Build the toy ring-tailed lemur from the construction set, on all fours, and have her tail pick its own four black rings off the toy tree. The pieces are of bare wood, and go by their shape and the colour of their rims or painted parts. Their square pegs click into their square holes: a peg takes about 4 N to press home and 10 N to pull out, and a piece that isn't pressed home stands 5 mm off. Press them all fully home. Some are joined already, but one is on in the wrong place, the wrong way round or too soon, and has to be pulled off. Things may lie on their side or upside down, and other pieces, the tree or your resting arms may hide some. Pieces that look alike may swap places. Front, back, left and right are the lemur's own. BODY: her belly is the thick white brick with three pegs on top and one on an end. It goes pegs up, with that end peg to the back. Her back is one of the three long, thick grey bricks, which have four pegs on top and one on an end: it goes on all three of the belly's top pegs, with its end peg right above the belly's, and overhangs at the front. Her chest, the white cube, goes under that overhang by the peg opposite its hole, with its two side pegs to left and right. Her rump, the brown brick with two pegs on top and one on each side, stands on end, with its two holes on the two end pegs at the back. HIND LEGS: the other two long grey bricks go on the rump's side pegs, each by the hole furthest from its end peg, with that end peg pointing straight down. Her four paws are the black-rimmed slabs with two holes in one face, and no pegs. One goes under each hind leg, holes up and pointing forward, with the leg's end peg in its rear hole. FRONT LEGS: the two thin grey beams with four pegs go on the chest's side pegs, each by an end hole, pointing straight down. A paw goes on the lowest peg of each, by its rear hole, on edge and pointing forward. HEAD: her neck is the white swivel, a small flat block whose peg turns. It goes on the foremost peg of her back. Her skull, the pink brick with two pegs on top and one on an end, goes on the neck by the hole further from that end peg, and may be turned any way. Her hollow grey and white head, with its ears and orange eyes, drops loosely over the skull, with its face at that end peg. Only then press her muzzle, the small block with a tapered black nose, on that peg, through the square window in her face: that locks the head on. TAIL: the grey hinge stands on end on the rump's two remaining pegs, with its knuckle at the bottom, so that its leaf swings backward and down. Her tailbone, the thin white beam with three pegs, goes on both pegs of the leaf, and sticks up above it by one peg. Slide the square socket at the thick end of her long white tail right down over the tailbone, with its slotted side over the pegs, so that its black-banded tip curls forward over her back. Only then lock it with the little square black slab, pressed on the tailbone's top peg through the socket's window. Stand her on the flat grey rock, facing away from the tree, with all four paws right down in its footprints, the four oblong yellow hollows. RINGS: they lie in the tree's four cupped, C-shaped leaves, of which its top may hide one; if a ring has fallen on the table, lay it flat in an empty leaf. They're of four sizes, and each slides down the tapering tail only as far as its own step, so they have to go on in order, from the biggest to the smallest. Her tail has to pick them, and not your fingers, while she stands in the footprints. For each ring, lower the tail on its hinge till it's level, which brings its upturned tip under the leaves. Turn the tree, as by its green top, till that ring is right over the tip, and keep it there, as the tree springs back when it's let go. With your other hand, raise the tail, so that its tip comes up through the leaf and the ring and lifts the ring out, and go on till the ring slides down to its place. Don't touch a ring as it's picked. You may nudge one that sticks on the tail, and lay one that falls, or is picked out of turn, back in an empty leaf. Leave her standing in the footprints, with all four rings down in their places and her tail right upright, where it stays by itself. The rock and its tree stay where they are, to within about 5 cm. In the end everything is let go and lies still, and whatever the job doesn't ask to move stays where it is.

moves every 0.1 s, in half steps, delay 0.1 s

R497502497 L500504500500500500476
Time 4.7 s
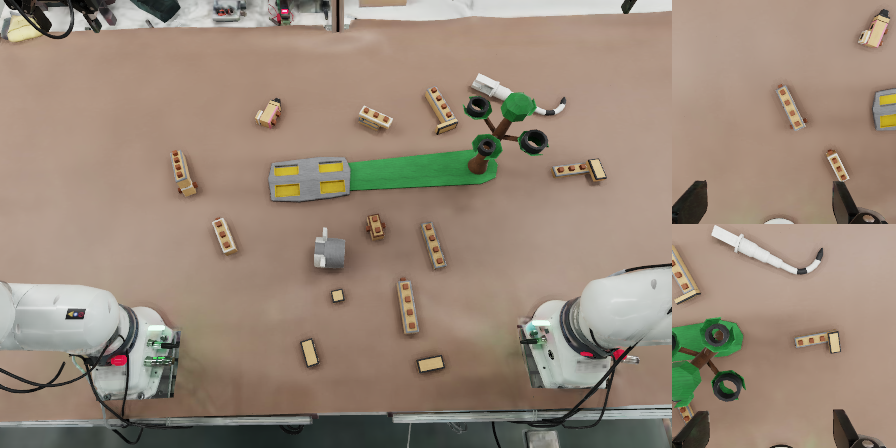C570 R644644400502599487600498498086e638595293 L383642389501600492600499497086e375593277

R494504494500496500500 L500508500498498501476
R473516478501486502500 L501538502495494498477
R453528460501474502500 L501566504490492497491
R423546428503458503500 L501612508485484495500
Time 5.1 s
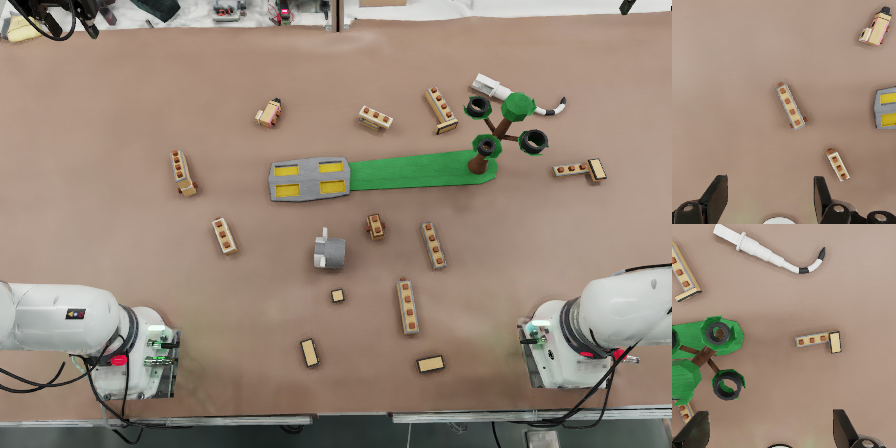C570 R642645400502599487600498501086e638595292 L383645389501600490600499497062e375593278

R397556399506446504500 L502648512480478492500
R384564368508438504500 L502674512475474490500
R379568348510436505500 L502686512472472489500
R380574346510436505500 L504690511471470491500
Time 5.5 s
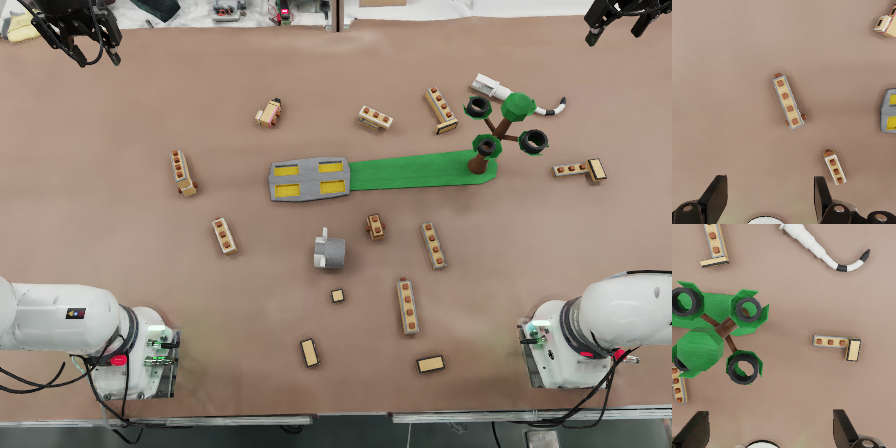C570 R627653389504599487596499528086e636593281 L383666390505598480600497506062e375595284

R381582350509436507500 L505688513471470491500
R377592368508438510500 L505684513472470493500
R373600386508438510500 L505682515472472493500
R371606402508440510500 L505680515471472496500
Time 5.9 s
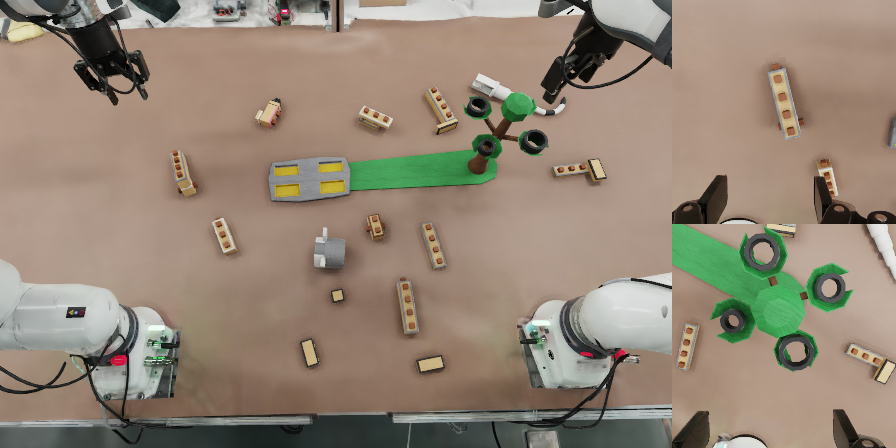C570 R608665370506599491582500558086e637593262 L383696391511593466598495520062e374599299

R368608412505440509500 L506680517471472496500
R368608412505440509500 L507668514473474497500
R370606411505440509500 L508656516476476498500
R371606419505442509500 L509620514482482498500
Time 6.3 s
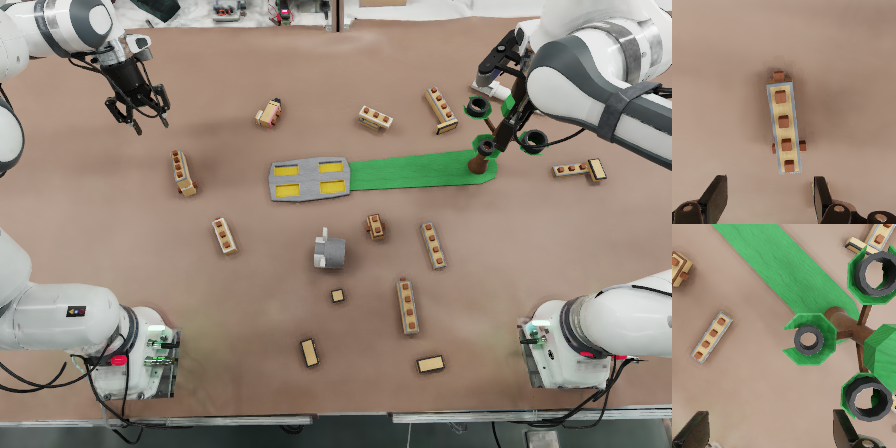C570 R586682357506600494560501580086e638594257 L383725390517587454595498532062e373608315

R371608426503442509500 L510588511487486498500
R369614444501444508500 L509546512494490500500
R364622460501446508500 L507516512498492501500
R358630473498448507500 L505496515502492499500
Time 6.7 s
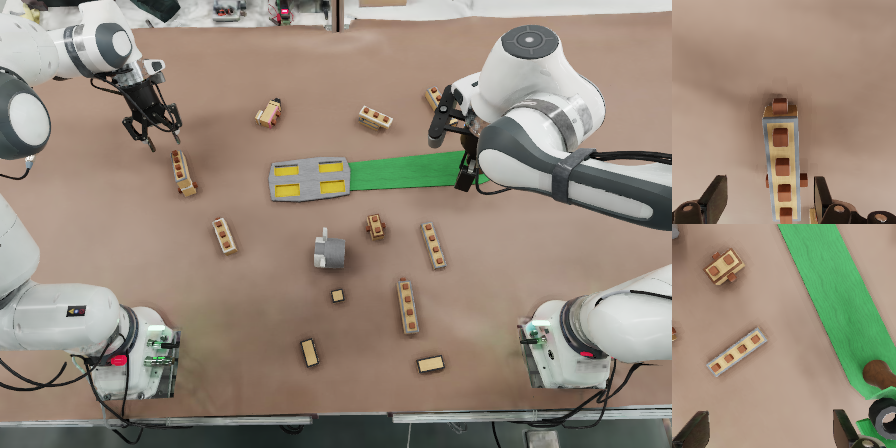C570 R567698347505600499533499594086e636593259 L384741390520583448593501536062e373616325

R356636478496448506500 L505488513502494499500
R358640479495448504500 L504488511502494499500
R359640481497446503500 L503490509
R368634482499450503500 L505490509
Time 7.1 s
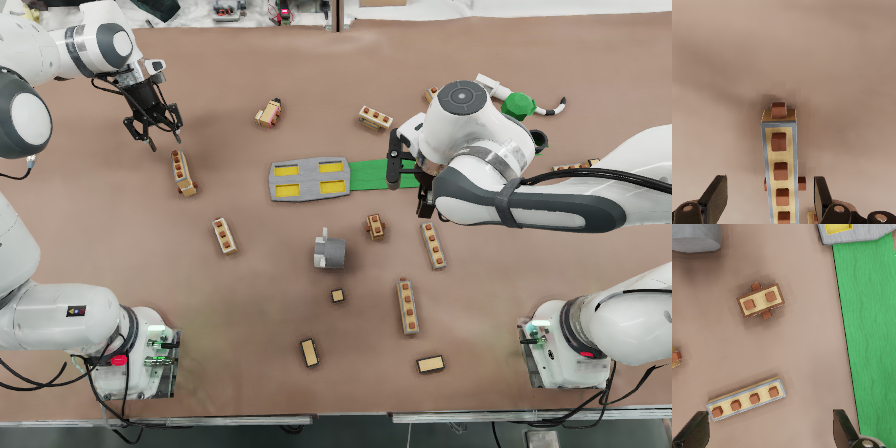C570 R547718341502600500507499600086e627593274 L384741390520583448593500537062e373617326

R377628483497454503500 L505490509
R406606487497466503500 L505490509
R430584494499476503500 L505490509
R456552501501486502500 L505490509
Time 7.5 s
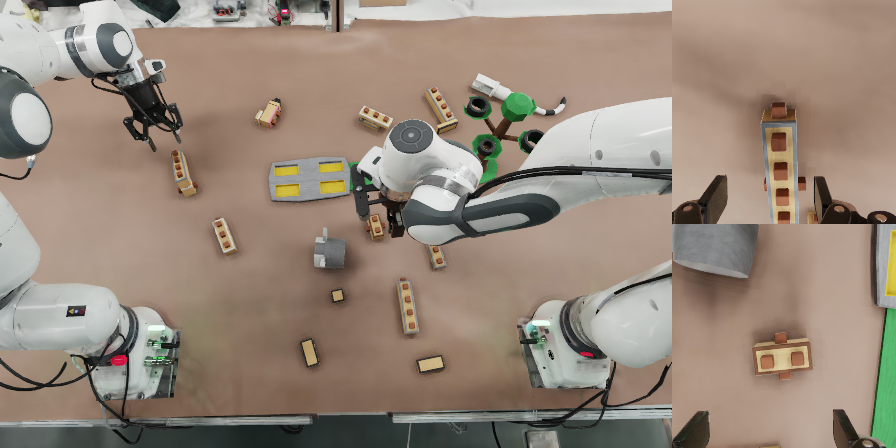C570 R532737338501600499485501599086e615598292 L384741391520583448593500537062e373617326

R472524506503494501500 L502490506
R481504507 L501492502
R486494507 L500494500
R489492506 L499496498
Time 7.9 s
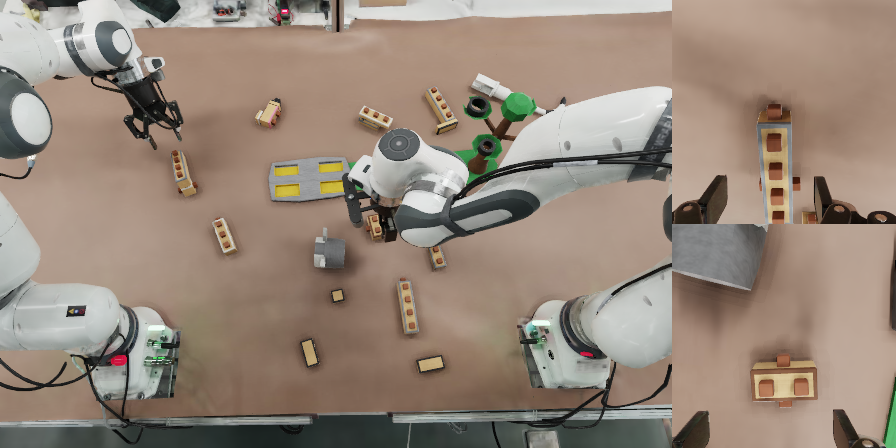C570 R529743337501600498480502598086e611602298 L385741392521583449592500539062e373617326

R491494505 L499496498
R494494506 L499496496
R494494506 L499496496
R494494506 L499496496
R494494506 L499496496
R494494506 L499496498
R493496505 L501496497
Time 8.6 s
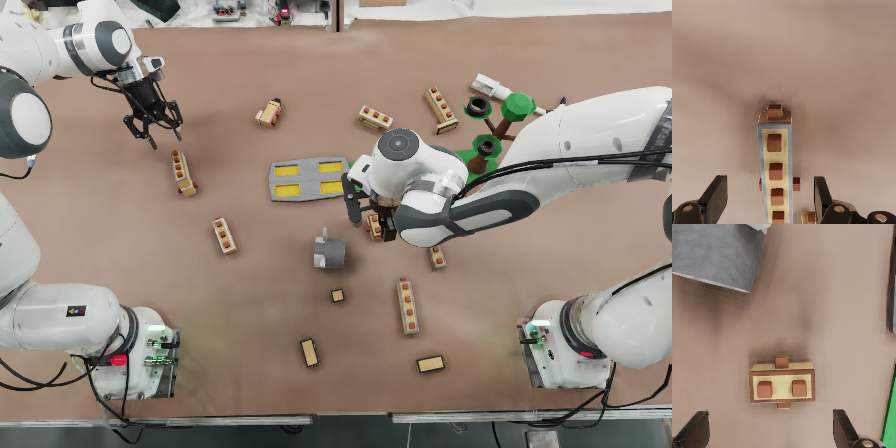C570 R528743338500600499480501598086e610602298 L385741392522583449592500539062e373617326

R494496502 L501496497
L501496497
L501496497
L501496497
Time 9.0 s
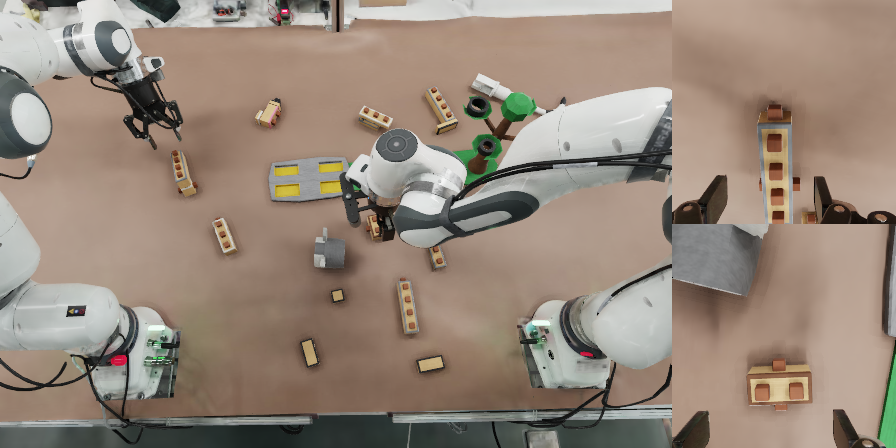C570 R527742338500600500480500598086e610602298 L385741392522583449592500539062e373617326

L501496496
L501496496
L501496496
L501496497
L501496497
L499496498
L499496498
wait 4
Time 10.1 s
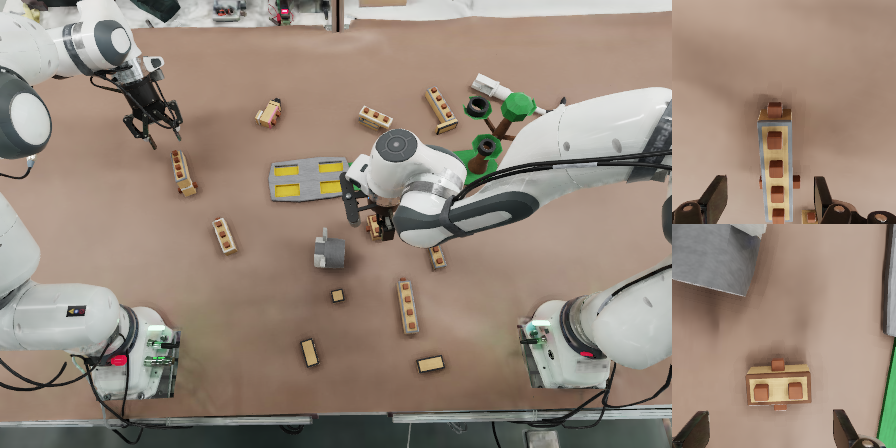C570 R527742338500600500481500598086e610602298 L385740392522583449592500539062e373617325

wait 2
L506522487
L510544475
L515560465
L517568464
L518564468
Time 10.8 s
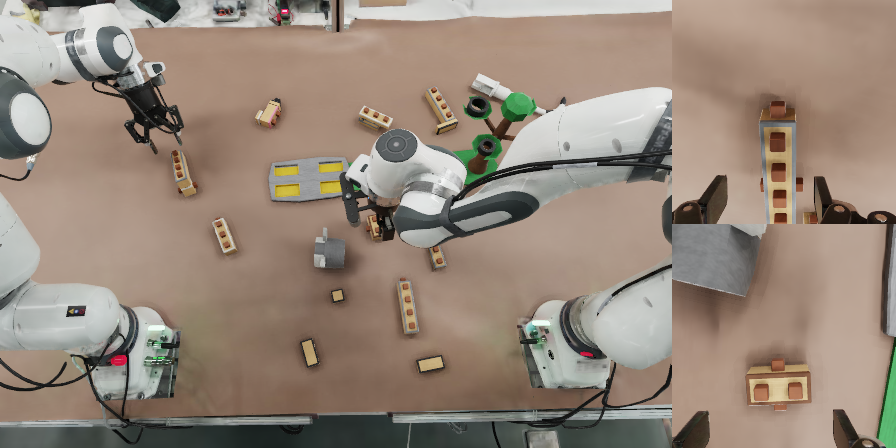C570 R527742338500600500481500598086e610602298 L385744389522583448592500540062e373617325

L517548481
L514542486
L514538491
L514538491
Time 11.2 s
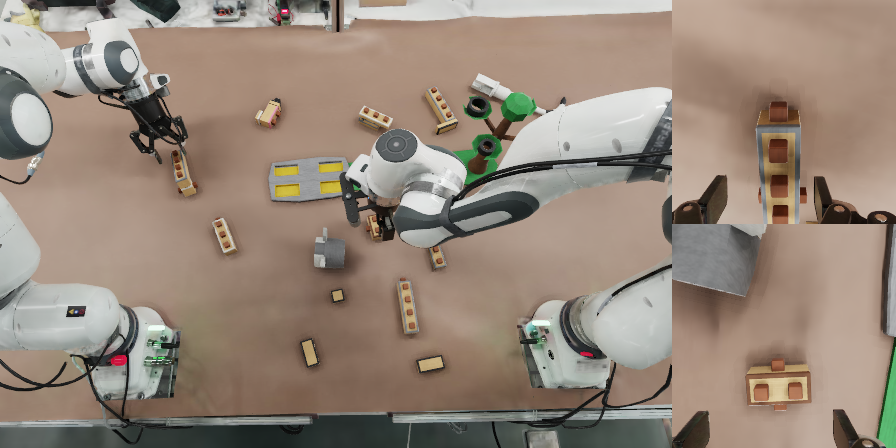C570 R527742338500600500481500598086e610602298 L386749385522583448592501540062e373617325

L514540491
L512536493
L511536494
L511536494
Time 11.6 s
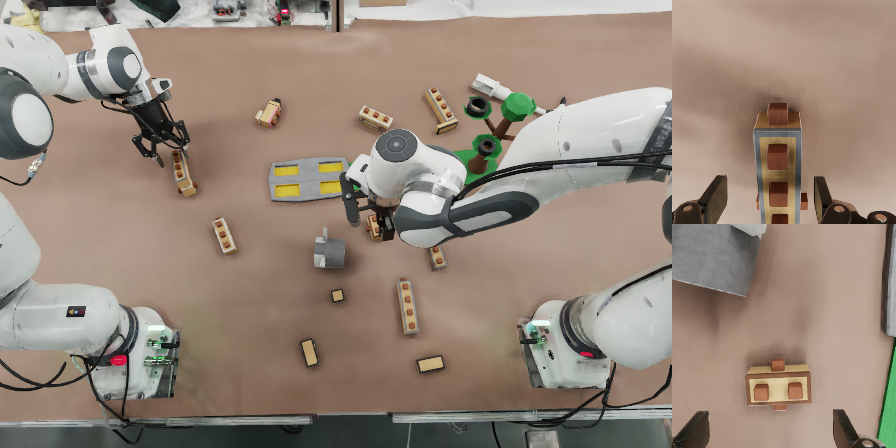C570 R527742338500600500481500598086e610602298 L387751383522583448592501540062e373617325

L511534496
L511532496
L512530498
L510526498
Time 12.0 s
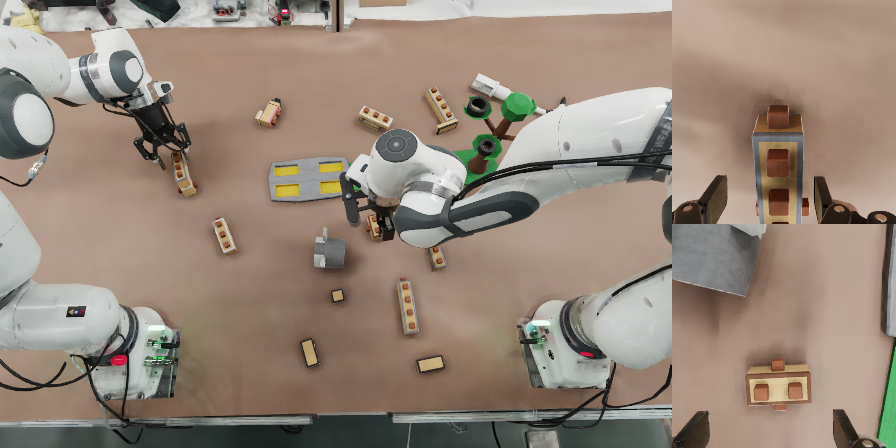C570 R527742338500600500481500598086e610602298 L387753382522583448592501540062e373617326

L511524500
L509522501
L509522501
L509522501
L509522501
L508520499
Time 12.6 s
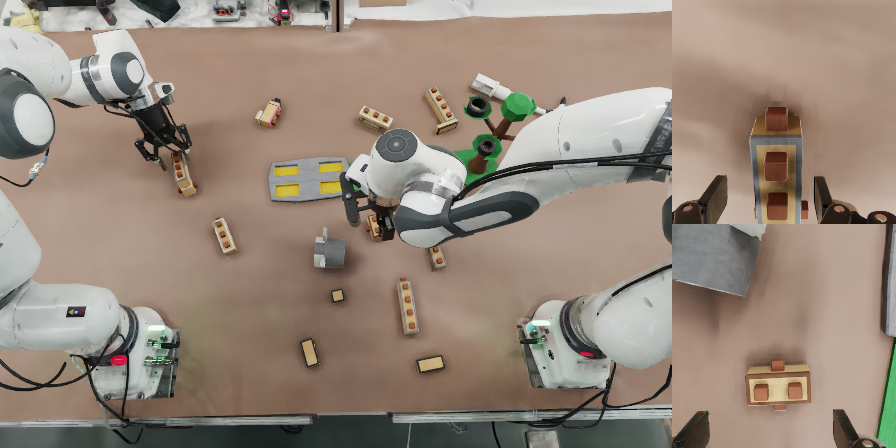C570 R527742338500600500481500598086e610602298 L388754382522583449592501540062e374617326

L506514500
L503506501
hold
hold
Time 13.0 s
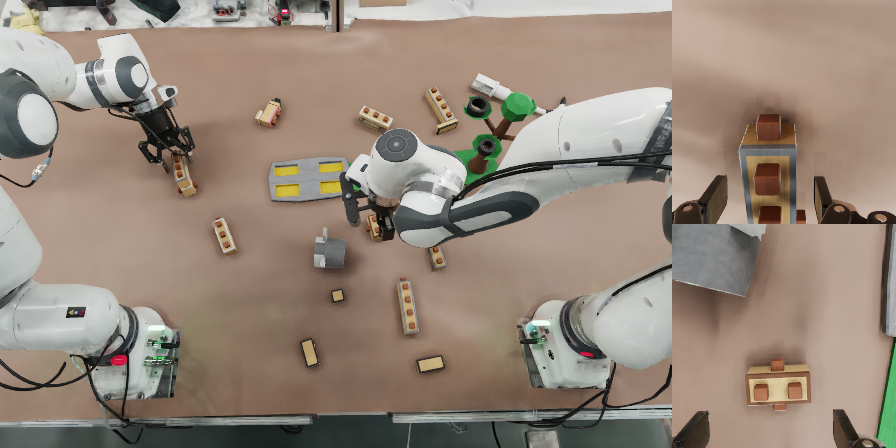C570 R527742338500600500481500598086e610602298 L389756382521583449592500539062e374618327

hold
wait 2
L499498503500500500460
L499498503500500500460
L499498503500500500460
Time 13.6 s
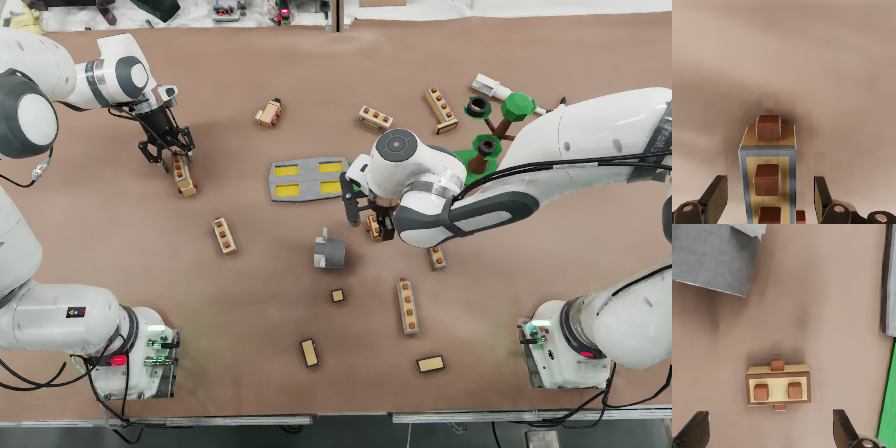C570 R527742338500600500481500598086e610602298 L389756382521583449592500539055e374618327

L499498503500500500460
L499498503500500500469
L499498503500500500469
L499498503500500500469
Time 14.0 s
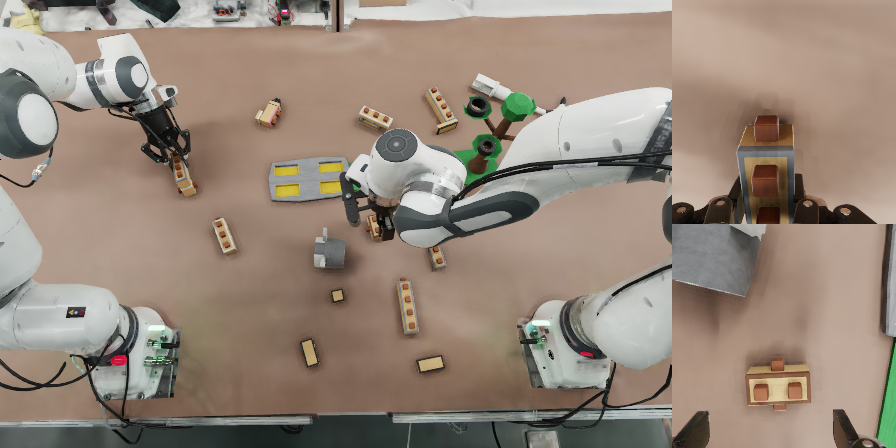C570 R527742338500600500481500598086e610602298 L389756382522583449592500539031e374618327

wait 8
L499498498
L499494498
L499478498
L499460498
L504434488
